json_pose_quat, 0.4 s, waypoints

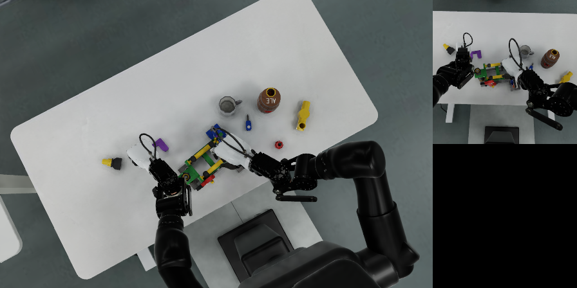R 407 6 141, -13 70 -70, 98 18 0, 19, tips -66 136 177, -68 171 195, -65 125 143, -84 131 131, -103 137 120. L 555 197 11, 4 -17 -99, 98 19 0, 63, tips 38 100 195, 39 192 208, 45 124 155, 66 127 146, 87 134 139. Camera 343 54 1395, 9 -5 -99, -48 -88 0
{"right": {"position": [0.407, 0.006, 0.141], "rotation": [0.298, -0.590, -0.709, -0.246], "gripper": 0.019, "thumb": [-0.066, 0.136, 0.177], "index": [-0.068, 0.171, 0.195], "middle": [-0.065, 0.125, 0.143], "ring": [-0.084, 0.131, 0.131], "little": [-0.103, 0.137, 0.120]}, "left": {"position": [0.555, 0.197, 0.011], "rotation": [0.068, 0.634, 0.769, -0.053], "gripper": 0.063, "thumb": [0.038, 0.100, 0.195], "index": [0.039, 0.192, 0.208], "middle": [0.045, 0.124, 0.155], "ring": [0.066, 0.127, 0.146], "little": [0.087, 0.134, 0.139]}}

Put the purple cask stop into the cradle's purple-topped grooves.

{"right": {"position": [0.408, 0.006, 0.141], "rotation": [0.297, -0.591, -0.709, -0.246], "gripper": 0.025, "thumb": [-0.066, 0.137, 0.177]}, "left": {"position": [0.554, 0.196, 0.006], "rotation": [0.067, 0.635, 0.768, -0.054], "thumb": [0.038, 0.101, 0.195], "index": [0.039, 0.191, 0.208]}}
